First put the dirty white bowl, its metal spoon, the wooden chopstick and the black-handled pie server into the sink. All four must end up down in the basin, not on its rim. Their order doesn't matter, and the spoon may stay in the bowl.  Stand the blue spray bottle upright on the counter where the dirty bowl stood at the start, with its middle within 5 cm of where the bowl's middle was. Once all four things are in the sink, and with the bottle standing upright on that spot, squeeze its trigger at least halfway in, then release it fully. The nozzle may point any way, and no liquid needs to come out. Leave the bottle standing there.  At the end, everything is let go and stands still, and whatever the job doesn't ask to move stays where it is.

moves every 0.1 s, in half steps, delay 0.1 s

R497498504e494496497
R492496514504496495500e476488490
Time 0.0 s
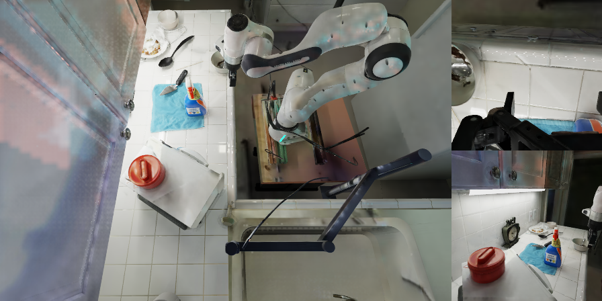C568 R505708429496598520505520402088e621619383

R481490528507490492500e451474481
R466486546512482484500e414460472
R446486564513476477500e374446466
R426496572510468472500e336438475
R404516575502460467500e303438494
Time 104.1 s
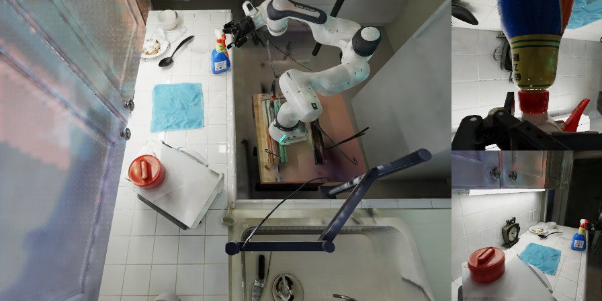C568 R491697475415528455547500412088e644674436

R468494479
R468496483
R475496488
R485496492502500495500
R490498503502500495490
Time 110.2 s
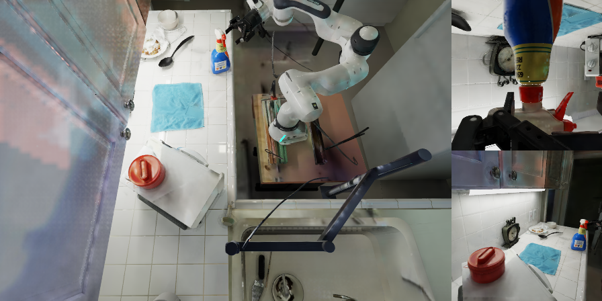C568 R502697482422531446557500418088e643674438

R497490499
R497490499
R497492499
R497492499
R497492499
R497492499
R497492499
R497494499
R498496501
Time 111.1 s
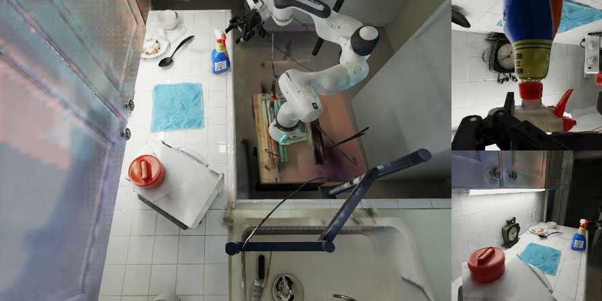C568 R502696482421530446557500418088e643674438

hold
hold
hold
hold
hold
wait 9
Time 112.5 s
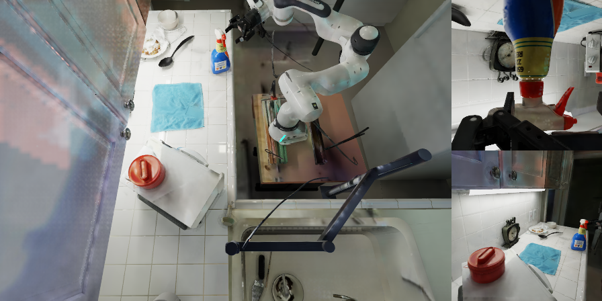C568 R502696482421529446557500418088e643674438

done
